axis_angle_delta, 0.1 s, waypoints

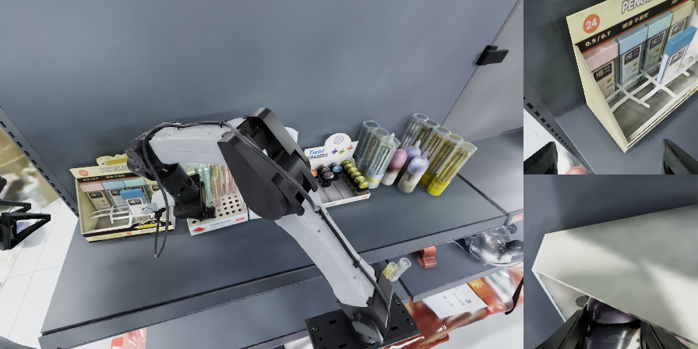R 337 48 52, 12 -23 -97, 99 -6 14, 36. L 335 377 156, 64 -55 -54, -65 -76 1, 66. Camera -83 -4 562, 70 -18 -69, -25 -97 0

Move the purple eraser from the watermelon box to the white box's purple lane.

right position: -0.2 -0.2 1.4; rotation: -0.79 0.58 -0.22 1.1; gripper: 2.6
left position: 0.1 0.0 0.0; rotation: -0.52 0.79 -0.34 0.4; gripper: 6.6
